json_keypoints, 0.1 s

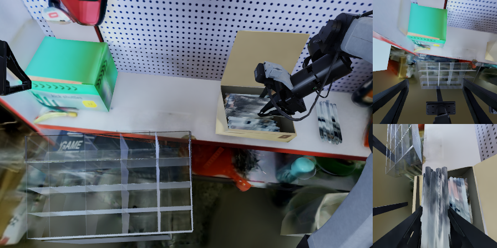R 368 -223 107, 1 58 -81, 99 -13 -8, 39. L 279 275 312, 45 0 -89, 1 -100 1, 98. Camera 56 -3 550, 51 -4 -86, -5 -100 2
{"right": {"points": [366.5, -293.3, 204.0, 338.6, -219.4, 109.0, 397.1, -227.0, 104.3]}, "left": {"points": [225.0, 275.1, 418.7, 279.9, 215.6, 312.2, 278.2, 333.8, 310.9]}}

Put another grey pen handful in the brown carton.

{"right": {"points": [367.7, -293.3, 165.6, 343.2, -221.0, 69.3, 395.2, -227.4, 65.7]}, "left": {"points": [225.0, 275.1, 418.8, 279.9, 215.6, 312.4, 278.3, 333.8, 311.1]}}
